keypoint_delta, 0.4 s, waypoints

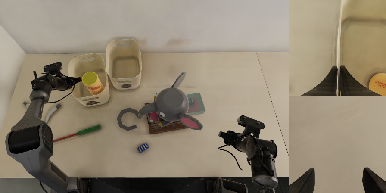R 352 754 156, 14 94 30, 92 -1 -40, 57. L -373 785 436, -1 88 47, 97 -11 21, 2. Camera 915, -1 91 42, 100 1 0

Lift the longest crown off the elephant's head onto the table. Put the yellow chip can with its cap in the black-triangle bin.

R500500500504500498496500502 L502504498498500497507500499
